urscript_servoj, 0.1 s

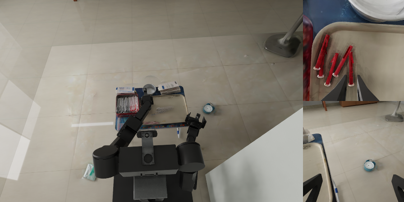R joints 10 4 -15 -109 -5 -11 28, 392 -367 88, 88 -37 -29, -40 -92 -1, 99. L joints 40 9 -36 58 13 40 -76, 559 12 29, 34 3 -94, 11 -99 1, 14. Camera -197 -27 1294, 52 0 -85, -4 -100 -2
servoj([0.1667, 0.0691, -0.2663, -1.9108, -0.0889, -0.1861, 0.4971]) # right
rq_move(2) # right
servoj([0.7021, 0.1500, -0.6275, 1.0050, 0.2256, 0.7036, -1.3311]) # left
rq_move(219) # left

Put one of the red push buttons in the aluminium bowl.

servoj([0.1767, 0.0787, -0.2728, -1.9118, -0.0945, -0.1819, 0.4953]) # right
servoj([0.7169, 0.1494, -0.6298, 0.9949, 0.2176, 0.7066, -1.3368]) # left
rq_move(217) # left
